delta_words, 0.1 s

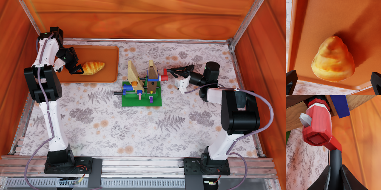R 167 794 564, -85 17 49, 1 -94 35, 14. L -318 880 650, 33 93 16, -44 0 90, 90. Camera 957, 2 88 48, 100 -3 0

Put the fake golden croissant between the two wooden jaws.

R right 0 tipaway 0 close 14 L up 1 near 2 tipaway 0 open 1
